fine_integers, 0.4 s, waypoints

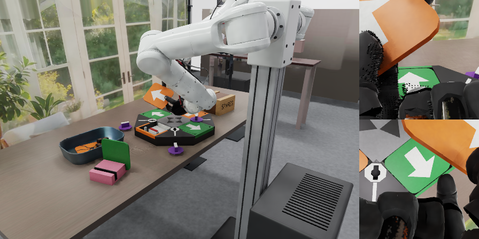R 493 -7 210, 25 73 -63, -44 67 60, 22, tips -6 -139 193, 4 -155 186, 0 -131 118, 8 -123 102, 20 -127 101. L 452 36 156, 90 26 35, 43 -63 -65, 4, tips -17 154 184, -6 151 173, -19 132 96, -3 134 89, 8 132 78. Camera -325 938 550, 56 -73 -38, -79 -61 0
49277,-722,21036,-4451,24744,10377,2162,-611,-13903,19258,426,-15465,18580,31,-13129,11841,829,-12309,10227,2012,-12690,10080,45216,3576,15600,-13924,3458,-17926,383,-1698,15360,18449,-614,15094,17346,-1851,13226,9620,-338,13377,8885,847,13195,7764

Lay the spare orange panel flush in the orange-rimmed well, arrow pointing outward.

49028,-2856,22311,-4420,24750,10358,2420,-568,-13940,19239,448,-15409,18539,28,-13129,11836,838,-12305,10240,2019,-12689,10094,45027,4373,15590,-16011,2979,-16254,0,-1708,15370,18446,-614,15097,17349,-1855,13229,9614,-339,13378,8884,846,13196,7763
